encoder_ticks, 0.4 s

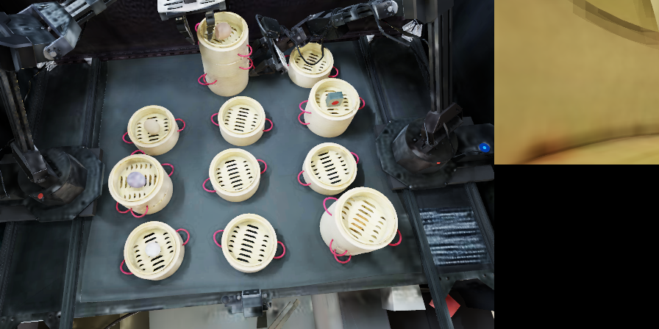R joints -58 36 11 -95 -54 50, 326 -51 31, -14 86 -50, -98 -17 -1, 41. L joints 40 28 -30 -3 89 -57, 301 75 184, -2 -6 -100, -9 99 -6, 32. Camera -290 -3 778, 37 -2 -93, -8 -100 -2
1391,2458,2175,965,1433,2611,41,2504,2370,1707,2009,3065,1404,32

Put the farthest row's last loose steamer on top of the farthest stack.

1388,2454,2177,961,1431,2614,56,2504,2372,1674,2008,3098,1402,38
